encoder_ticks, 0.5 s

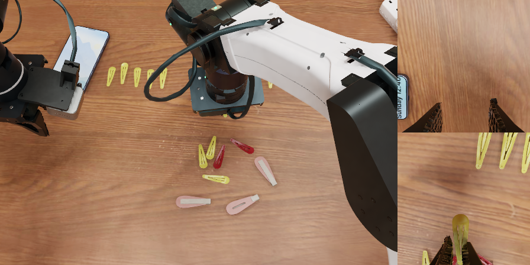R joints 36 119 89 -53 4 28, 354 -4 59, 18 4 -98, 17 -98 -1, 10. L joints 9 100 74 -66 9 105, 300 268 98, -3 -16 -99, -99 12 1, 36. Camera -6 -24 699, 44 8 -90, 7 -100 -6
2463,3398,3062,1442,2095,2365,10,2154,3188,2884,1300,2152,3242,36

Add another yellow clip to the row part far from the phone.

2426,3554,3314,1350,2102,2405,0,2154,3188,2884,1300,2152,3242,36
